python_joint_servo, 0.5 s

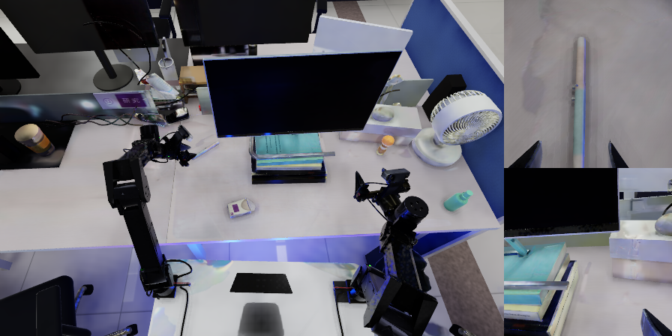R joints -29 56 17 34 -42 3, 319 -342 206, 97 24 -10, 23 -97 -12, 88. L joints 11 122 84 -22 42 51, 499 289 52, 48 -58 -66, -77 -64 1, 43. Camera -129 20 957, 52 2 -85, 3 -100 -1
right.servo_j([-0.503, 0.969, 0.295, 0.593, -0.729, 0.058])
right.gripper.move(0.088)
left.servo_j([0.194, 2.128, 1.462, -0.377, 0.737, 0.887])
left.gripper.move(0.043)

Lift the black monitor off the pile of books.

right.servo_j([-0.642, 1.302, 0.609, 0.641, -1.033, 0.023])
left.servo_j([0.215, 1.874, 1.253, -0.263, 0.833, 0.758])
left.gripper.move(0.057)
